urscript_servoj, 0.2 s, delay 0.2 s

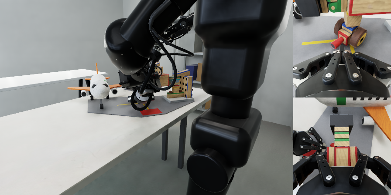R joints 81 -20 -7 73 -93 34 8, 438 -45 138, 27 43 -86, 85 -53 0, 64. L joints -35 10 -9 -69 117 4 20, 404 7 29, 65 -54 -53, -64 -77 1, 0. Camera -131 587 296, 62 -73 -29, -77 -64 0
servoj([1.4150, -0.3533, -0.1185, 1.2695, -1.6244, 0.5963, 0.1316]) # right
rq_move(68) # right
servoj([-0.6176, 0.1682, -0.1515, -1.2109, 2.0453, 0.0624, 0.3437]) # left
rq_move(255) # left

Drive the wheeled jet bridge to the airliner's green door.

rq_move(79) # right
servoj([-0.6540, 0.1560, -0.1709, -1.1254, 2.0216, 0.0626, 0.2742]) # left
